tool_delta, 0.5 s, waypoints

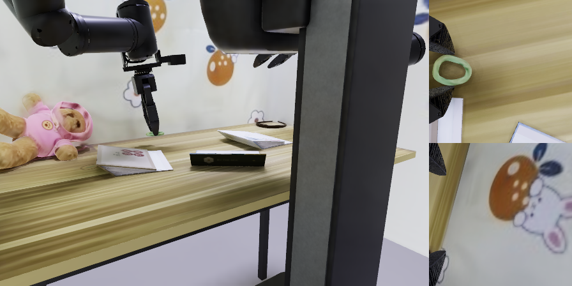R 161 14 1139, -64 57 51, 64 3 77, 92. L -179 189 895, 15 99 5, 36 -1 -93, 41. Camera 240, 0 24 97, 100 0 0

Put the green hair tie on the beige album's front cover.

L484520490500500500487
